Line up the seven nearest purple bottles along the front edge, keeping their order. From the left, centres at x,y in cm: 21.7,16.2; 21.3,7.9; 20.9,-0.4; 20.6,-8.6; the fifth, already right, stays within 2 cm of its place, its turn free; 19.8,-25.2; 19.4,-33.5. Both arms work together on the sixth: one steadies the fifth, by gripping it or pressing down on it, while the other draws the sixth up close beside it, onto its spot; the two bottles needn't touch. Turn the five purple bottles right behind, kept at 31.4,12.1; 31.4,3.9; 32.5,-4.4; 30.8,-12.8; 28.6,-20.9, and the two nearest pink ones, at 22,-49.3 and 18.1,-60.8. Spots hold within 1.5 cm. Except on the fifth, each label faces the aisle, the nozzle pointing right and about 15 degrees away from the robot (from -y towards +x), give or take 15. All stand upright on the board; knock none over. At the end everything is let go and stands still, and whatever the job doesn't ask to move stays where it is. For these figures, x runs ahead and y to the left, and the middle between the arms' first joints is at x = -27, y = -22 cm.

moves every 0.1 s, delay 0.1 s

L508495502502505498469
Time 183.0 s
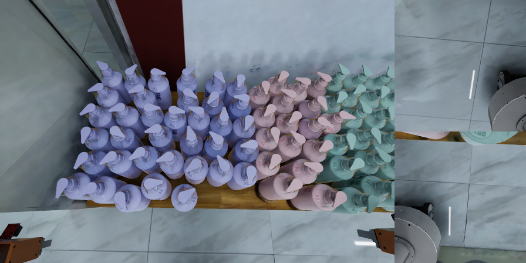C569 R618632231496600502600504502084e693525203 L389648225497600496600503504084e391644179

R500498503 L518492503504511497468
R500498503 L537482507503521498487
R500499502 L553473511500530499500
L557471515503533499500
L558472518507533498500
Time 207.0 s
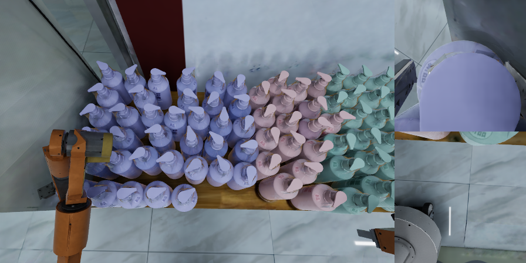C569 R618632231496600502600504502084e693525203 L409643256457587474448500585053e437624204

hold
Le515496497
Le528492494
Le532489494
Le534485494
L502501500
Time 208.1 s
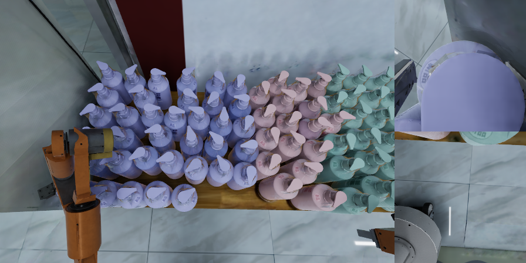C569 R618632231496600502600504502084e693525203 L409643256457587474448500585053e449620202

L509482506
L512474508500508500500
L514471509500515500500e496497505
L516477508501531498500e491510493
L515484509501546497500
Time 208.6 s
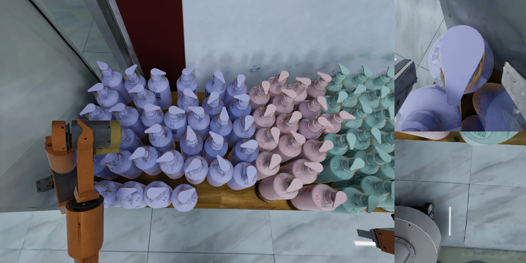C569 R618632231496600502600504502084e693525203 L415632260454587483465500594053e450617205

L521493508500549494500
L528497509499549491500
L529498510497548491500e481512497
L529498511495548491500e473509507
L526498515494549493500
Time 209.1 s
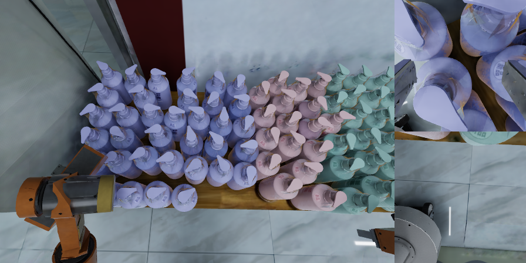C569 R618632231496600502600504502084e693525203 L429628266470593520557500582053e445624199

L524498518493548493500
L507499522491548495500
L493499526491548497500e460488534
L481500522491547499500e452488533
L472501516490548500500
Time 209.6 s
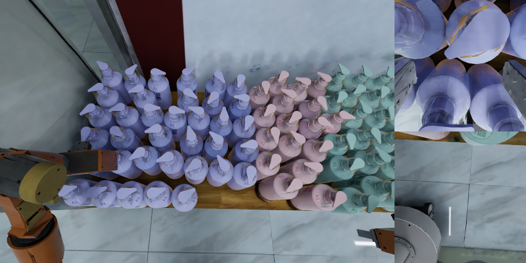C569 R618632231496600502600504502084e693525203 L434629276499599517600501501053e429621210

L469501514491548502500
L470502512492548504500
L478501509495534504500
L485499507498519503500
L493499504499509501500
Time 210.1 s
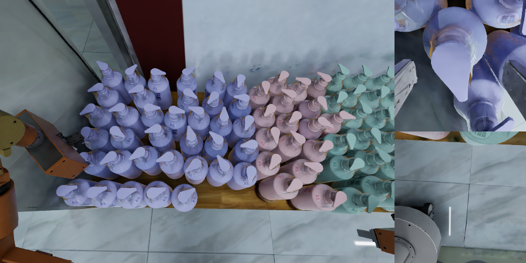C569 R618632231496600502600504502084e693525203 L421630281500600500570500429053e408615220

L498499502
L501499502
L501499502
L500499503
L500499503
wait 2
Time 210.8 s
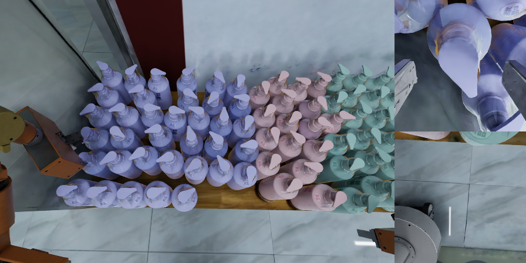C569 R618632231496600502600504502084e693525203 L420630281499600500566500425053e407614221

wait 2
L500509501500503500500
L500518501500506500500
L499524500500504500500
L499527500
L500523499
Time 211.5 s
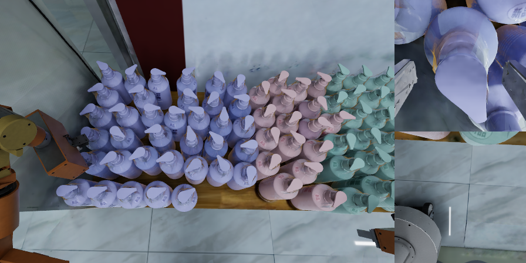C569 R618632231496600502600504502084e693525203 L420638282500600501562500422053e405617218

L500517499
L499511499500500500472
L499506499500500500472
L500502500500500501490
L500501500500500501493
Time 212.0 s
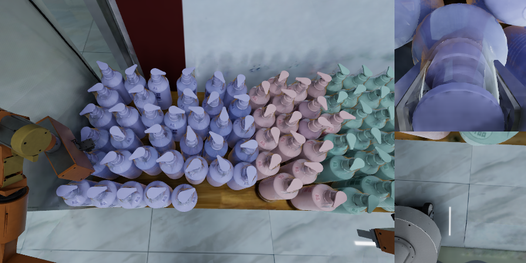C569 R618632231496600502600504502084e693525203 L420643282500600501562500422032e405620215

L500501500500500500494
L500500500500500500494
L501494502500492502504
L501487504500483504500
L502489503502466506500
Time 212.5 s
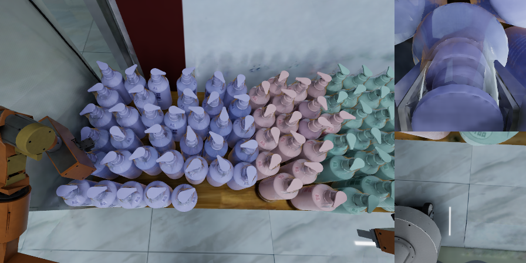C569 R618632231496600502600504502084e693525203 L420643282497600500569502428031e407620216

L503492502505451507500
L502497500505448504500
L502499500505448500500
L502499500505448499500
L501499500505448500500
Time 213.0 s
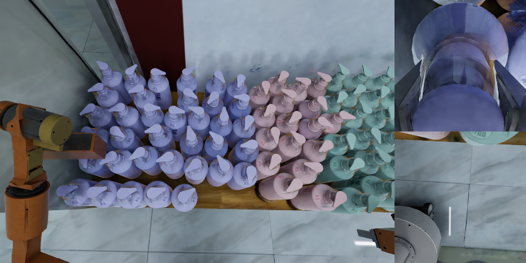C569 R618632231496600502600504502084e693525203 L420640283490600500599510513031e419618216

L501500500505448498500
L500501501505448495500
L500501501503448494500
L499501500502447495500
L500505500501463496500
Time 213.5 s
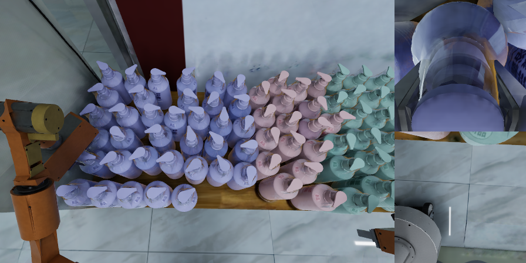C569 R618632231496600502600504502084e693525203 L419641282496600499540502592031e431617215

L501508500500478497500
L500507498500489499522
L499506497501498500522
L500503498500500500507
Le495502500
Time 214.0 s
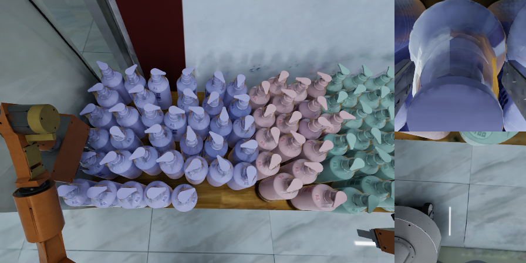C569 R618632231496600502600504502084e693525203 L419644282499600500510500599053e435617213

Le495502500
hold
hold
L499491500
L500481500
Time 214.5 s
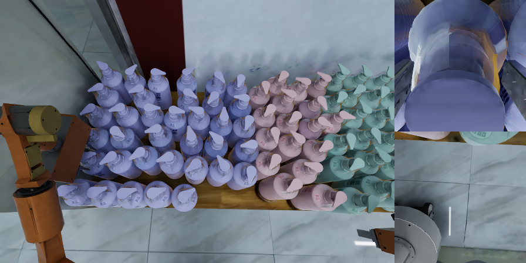C569 R618632231496600502600504502084e693525203 L420643282500600500511500599053e434617214

L500474501501492500500
L500470501501485500500
L520473501500475500500
L541477501500467500500
L549491500501474500500e530488494
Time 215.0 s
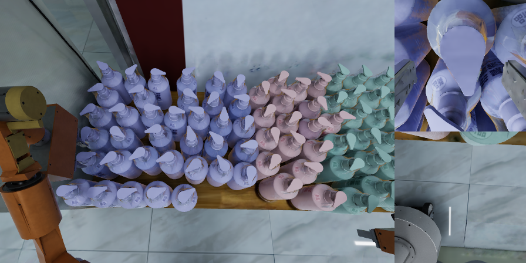C569 R618632231496600502600504502084e693525203 L425630282499600500479500598053e439610217

L551502500501482499500e524495489
L527504499500492500500
L507500500
hold
hold
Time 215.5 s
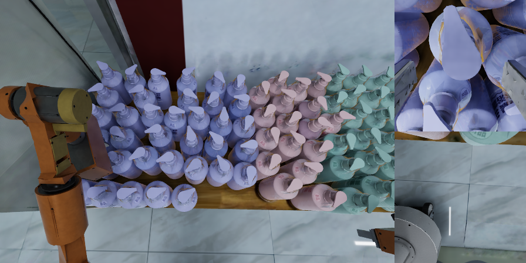C569 R618632231496600502600504502084e693525203 L440630282499600500458500591053e449607214

L500509501
L500518501500499500500
L500524500
L500527500e488516493
L500523499e486515495
L499518499
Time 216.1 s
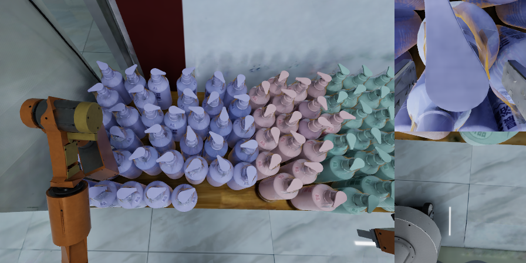C569 R618632231496600502600504502084e693525203 L440641283500600500458500591053e447612212

L499511500500500500472
L500505500500500500472
L500502499500500500490
L500501500500500500493e493503501
L500501500500500500493e493502502
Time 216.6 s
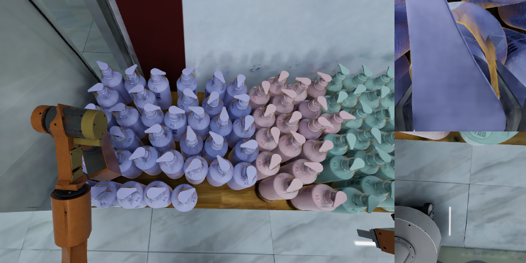C569 R618632231496600502600504502084e693525203 L440643283499600501458499591032e445614211

L499501500500500500493
L500494502500508500490
L501488504500516500490
L501492503499533500490
L500495502500548500490
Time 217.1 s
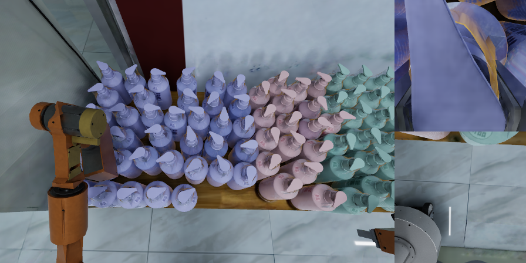C569 R618632231496600502600504502084e693525203 L441642283500600500486500599032e440615213

L499498501500551500490e473506507
L499500500499551500490e472505507
L499501500499551500504
L499500500500550500490
L499500500500550500493
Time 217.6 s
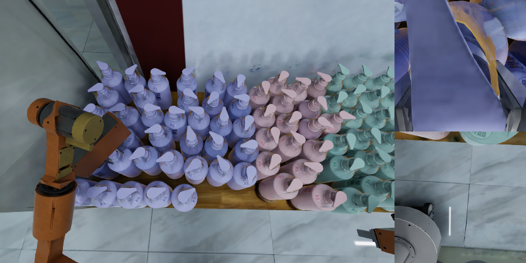C569 R618632231496600502600504502084e693525203 L441641283500600499569501572032e429616216

L499500500500551500493
L500500500500551500493
L499500500500551500490
L499500500499551500490
L499500500499550500490
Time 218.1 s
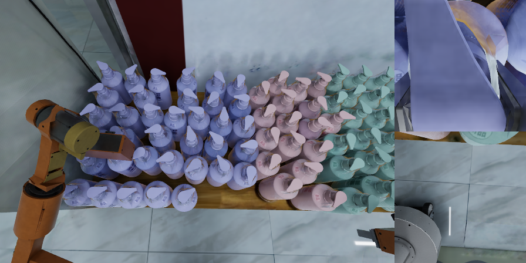C569 R618632231496600502600504502084e693525203 L441641283500600499598500480032e418616218

L499499500500551500490
L499499500500551500490
L499500500500550500504e486495505
L499500500500551500490e487495504
L500503501500536500493
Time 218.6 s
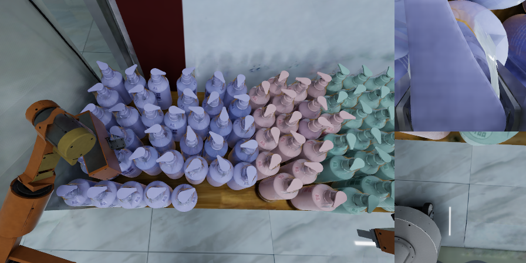C569 R618632231496600502600504502084e693525203 L441641283499600500536500407032e408614221

L500507501500521500493
L499508498500510500521
L498507495500502500521
L499504497500500500507
hold
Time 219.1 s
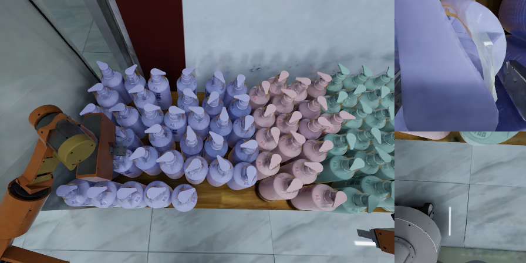C569 R618632231496600502600504502084e693525203 L441644282500600500507500400053e404613221

hold
hold
L500491500
L500481500
L501473500500492500500
L501470500500484500500
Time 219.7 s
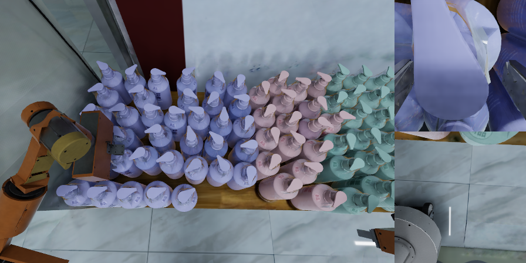C569 R618632231496600502600504502084e693525203 L440637283499600500514500401053e407611222

L521473503500475500500
L542477506500468500500
L550491506500474500500
L550503505500482500500
L528504503500491500500
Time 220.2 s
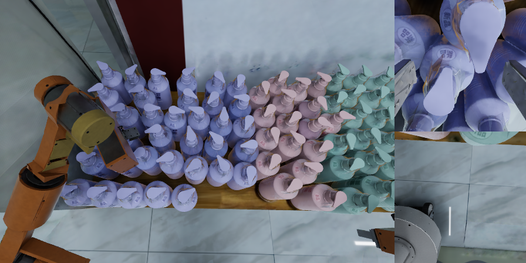C569 R618632231496600502600504502084e693525203 L456629285499600500555500416053e421604226

L507500500
hold
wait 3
L499509499
L498518499
L498525499
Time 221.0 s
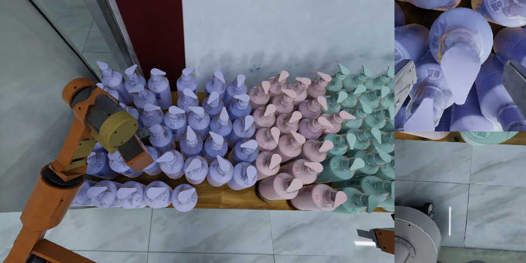C569 R618632231496600502600504502084e693525203 L461631286500600500559500419053e425604225

L499528499
L500523499
L500517499
L500510500500501500472
L500506500500501500472
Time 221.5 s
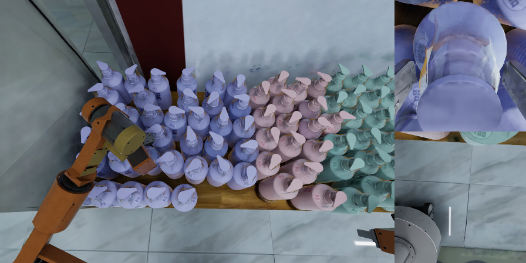C569 R618632231496600502600504502084e693525203 L461643285500600500558500419044e424610222

L500502500500500500490
L500501500500500500492
L500501500500500500492
L499501500500500500492
L500495502500492500490
L501489504500483500490
L501491503501465500490
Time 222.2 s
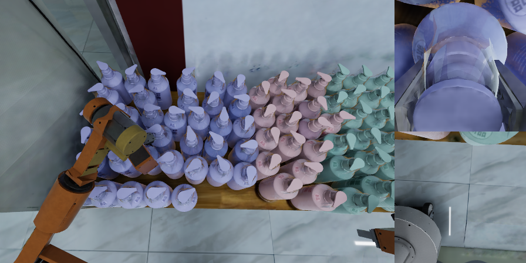C569 R618632231496600502600504502084e693525203 L461643286500600500565500424033e425610221

L501495501501450501490
L502498500500447500490
L502499500500447500490
L501499500500447500490
L501499500501447500490
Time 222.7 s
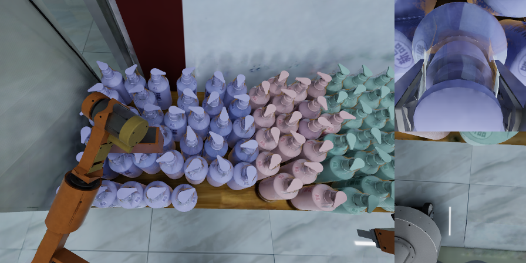C569 R618632231496600502600504502084e693525203 L460641287499600499600501510033e433610219

L501499500501447500490
L501500499501448500490
L502499500501447500490
L502499500500447500490
L501499500500448500490
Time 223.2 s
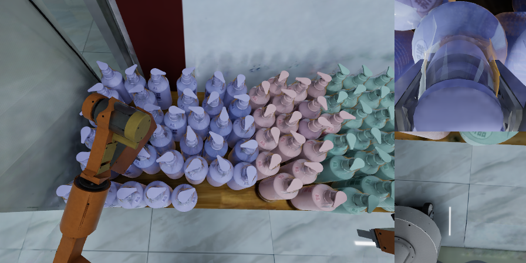C569 R618632231496600502600504502084e693525203 L460642286499600499541501591033e442610216

L501499500501447500490
L501503500501462500490e503501497
L501507500500478500490e496504499
L499508498500490500521
L498506497500498500521
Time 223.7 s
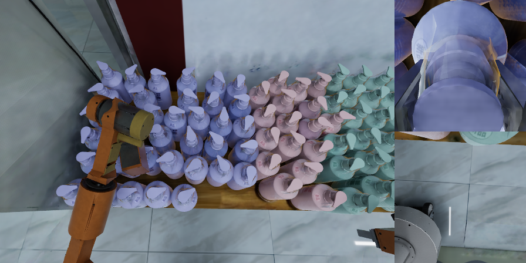C569 R618632231496600502600504502084e693525203 L461643286499600500471500596046e446609214

L499504498500500500507
hold
hold
hold
L500490500
L500480500
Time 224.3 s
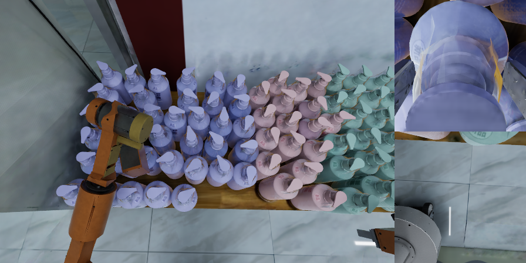C569 R618632231496600502600504502084e693525203 L460643285499600499471501596053e446609214

L500473501500505500500
L501470501500510500500
L522473496500516500500e502486509
L542477492500520500500e509484505
L548491491501517500500
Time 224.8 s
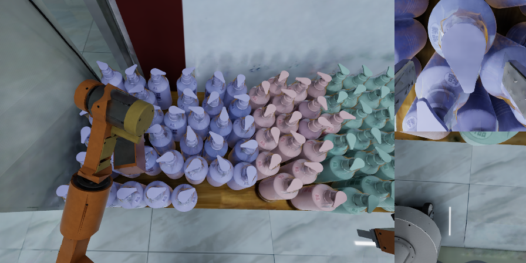C569 R618632231496600502600504502084e693525203 L466630285499600500489500599053e447604217

L548504491500512499500
L528504493500507500500
L507500498
hold
hold
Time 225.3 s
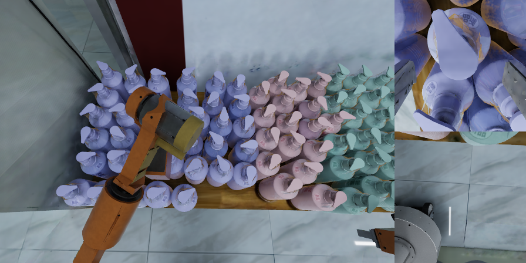C569 R618632231496600502600504502084e693525203 L482629282499600501505500600053e454601216

hold
L500509500
L500519499
L500525499
L500528499e487513498
L500523499e486511500
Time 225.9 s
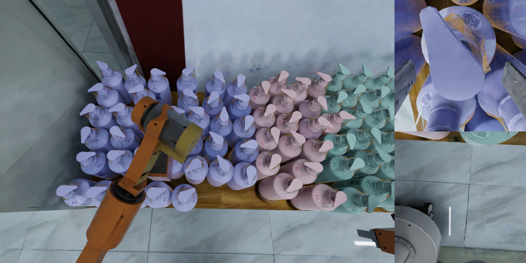C569 R618632231496600502600504502084e693525203 L482637282499600501505499600053e453604214

L499517500
L499510500500500499471
L500506500500500499471
L500503500499500500490
L501501500500500500494e494499504
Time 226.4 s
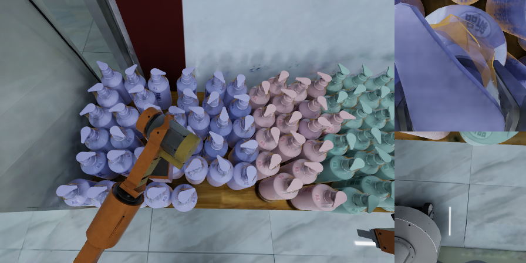C569 R618632231496600502600504502084e693525203 L482643282499600500505500600031e449607213

L500501500500500500494e494501503
L499501501500500500494
L500500500500500500504
L500501500
L502495502500509500500
L502488503500517500500
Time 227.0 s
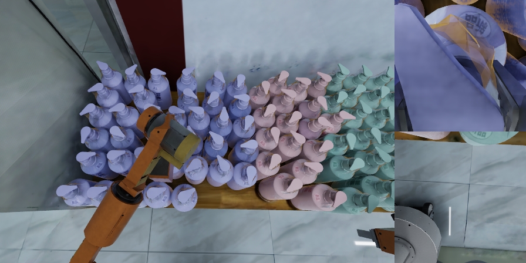C569 R618632231496600502600504502084e693525203 L482643282499600500511500599031e447607215

L501491503500534500500
L501496501500550500500
L500498501500553499500e481497511
L499499501499552499500e481497511
L498500501500552500500
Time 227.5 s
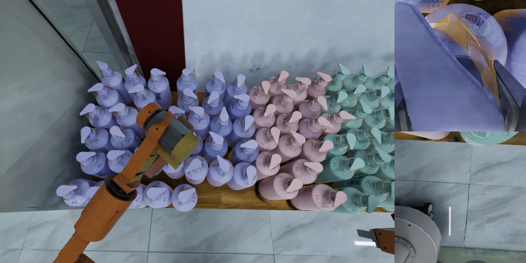C569 R618632231496600502600504502084e693525203 L483641282500600499577500563031e442605219

L499499501500552500500
L500499500500552500500
L500499500500552500500
L500500501500552500500
L499499501500553500500
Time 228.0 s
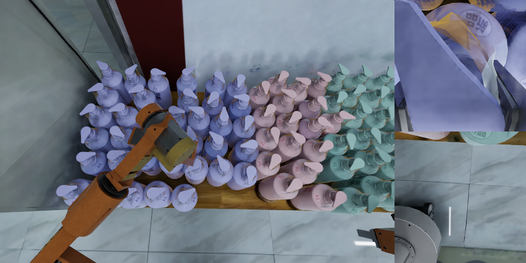C569 R618632231496600502600504502084e693525203 L483642282500600499594500466031e434603223

L499499501500553500500
L500499501500552500500
L500499501500552500500
L500499501500552500500
L499503501500537500500
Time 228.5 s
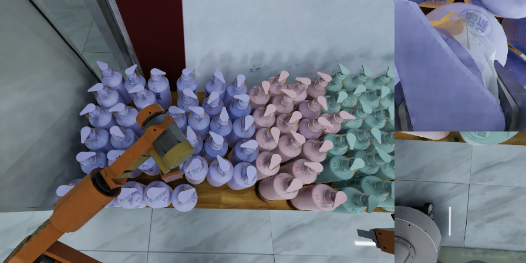C569 R618632231496600502600504502084e693525203 L482642282499600500508500400031e428600226

L499507501500522500500e499503499
L499507499500510500522e501506496
L498506496500501500522
L499504497500500500507
L499502499
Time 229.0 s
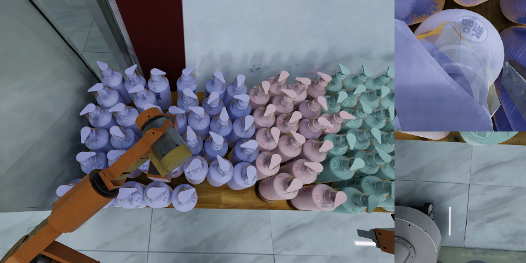C569 R618632231496600502600504502084e693525203 L482644282499600500489500401053e427600227

hold
hold
L500491500
L500481501
L501473501500492500500
L501470500500484500500
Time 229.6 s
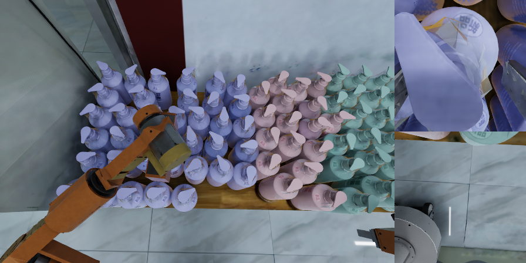C569 R618632231496600502600504502084e693525203 L481638282499600500495500400053e429598227

L521473494500475500500
L541477489500467500500
L548490486500473499500
L549503486501481499500
L527504492500491500500
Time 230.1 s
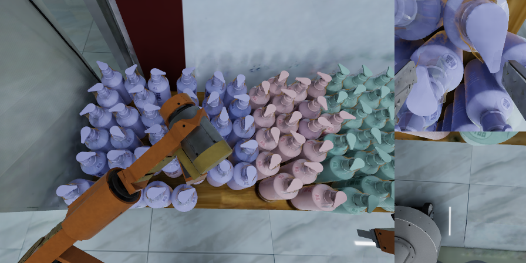C569 R618632231496600502600504502084e693525203 L497629278500600500539500408053e441592226

L507501497
hold
hold
hold
L499508500
L499517500500501500500
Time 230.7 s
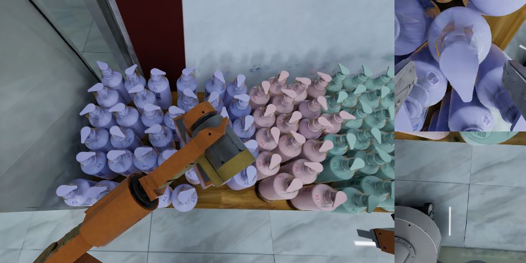C569 R618632231496600502600504502084e693525203 L502630277500600500543500410053e446592224

L499524500
L499528500
L499523500
L500517499
L500510500500500500472e493500503
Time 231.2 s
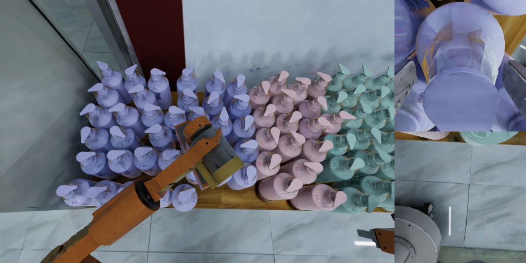C569 R618632231496600502600504502084e693525203 L502642277500600500542500409053e444596222

L500506500500500500472e493498505
L499503500500500500490
L500500500500500500493
L500500500500500500493
L500500500500500500493
L501494502500492500490
L502488504500483500490
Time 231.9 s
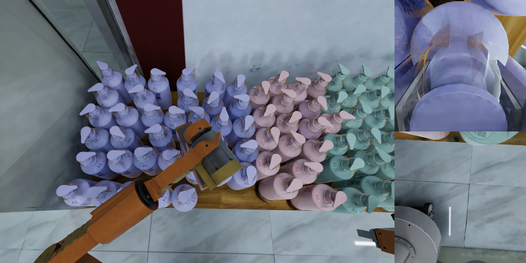C569 R618632231496600502600504502084e693525203 L502644277500600500544500410032e443596223

L501492502500465500490
L502495500501451500490
L501498500500448500490
L501499500500448500490
L501499500500447501490
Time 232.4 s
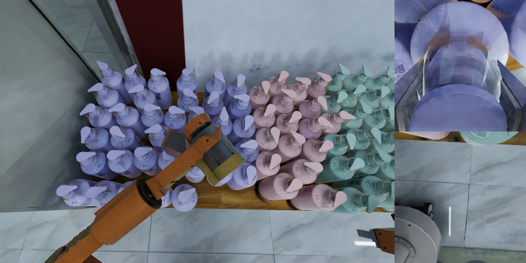C569 R618632231496600502600504502084e693525203 L502641278500600500595500469032e446596222

L501500499500448500490
L501500499500448500490
L501500500500447500490
L501499500501447500490e504500498
L501499500500448500490e503500498
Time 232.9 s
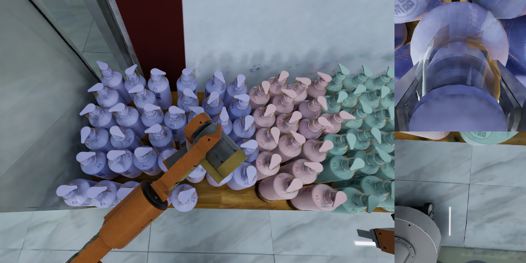C569 R618632231496600502600504502084e693525203 L502641278500600500574500567032e451598218

L500499500500448500490
L500499500500447501490
L501504499500463500490
L502507499500478500490
L499507498500490500521
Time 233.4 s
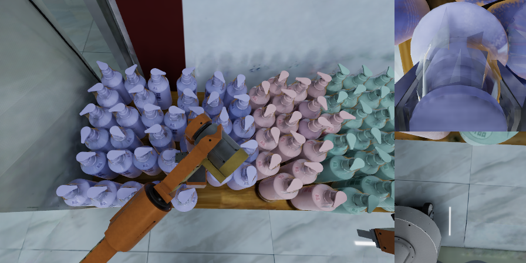C569 R618632231496600502600504502084e693525203 L502643278499600499493501600032e453599216

L498506497500499500521e489505503
L499504498500500500507e490502504
L499502500
hold
hold
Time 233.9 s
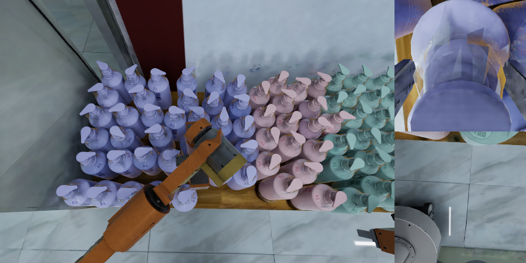C569 R618632231496600502600504502084e692524204 L502644277500600500492500600053e452600217

R492497504498499498468 L500490499
R483495508497497496468 L500480500
R464492517498494497487 L500474501500508501500
R449489524499492499500 L500470500500517503500
R443490527500490500500 L498475497501535506500
